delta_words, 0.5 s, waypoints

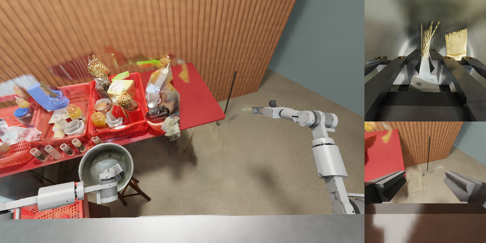R 428 728 649, -2 67 74, 100 0 3, 74. L -398 937 382, -30 87 40, -79 2 -62, 15. Base. Camera 946, -2 79 61, 100 2 0

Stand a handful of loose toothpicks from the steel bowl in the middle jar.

R right 0 tipaway 0 L right 1 up 6 tipaway 1 tipleft 1 close 5 B500500500
